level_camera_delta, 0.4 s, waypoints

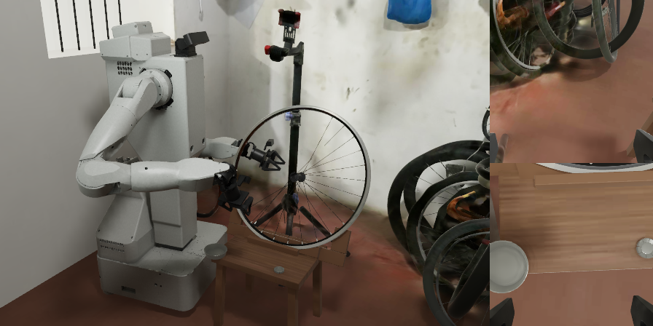R -21 745 1500, 26 89 39, 85 -1 -53, 77. L 174 733 1970, 89 33 -31, -34 2 -94, 89. Camera 1353, 0 34 94, 100 0 0

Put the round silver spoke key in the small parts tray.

R518526497495478500499 L500498498
